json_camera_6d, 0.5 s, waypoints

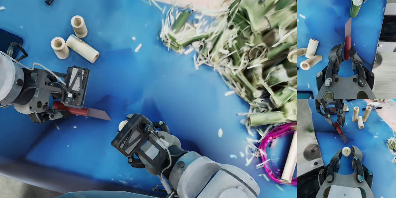R -42 55 940, -69 -44 58, 63 -77 15, 26. L -161 15 965, 51 26 82, -16 97 -20, 20. Camera 995, 0 -21 -98
{"right": {"position": [-0.042, 0.055, 0.940], "rotation": [-0.372, -0.466, -0.803, 0.625, -0.765, 0.154], "gripper": 0.026}, "left": {"position": [-0.161, 0.015, 0.965], "rotation": [0.843, 0.022, -0.537, -0.156, 0.966, -0.205], "gripper": 0.020}}

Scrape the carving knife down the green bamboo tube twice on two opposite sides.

{"right": {"position": [-0.042, 0.060, 0.945], "rotation": [-0.385, -0.475, -0.792, 0.621, -0.767, 0.158], "gripper": 0.000}, "left": {"position": [-0.129, 0.008, 0.964], "rotation": [0.844, 0.024, -0.535, -0.156, 0.967, -0.203], "gripper": 0.000}}
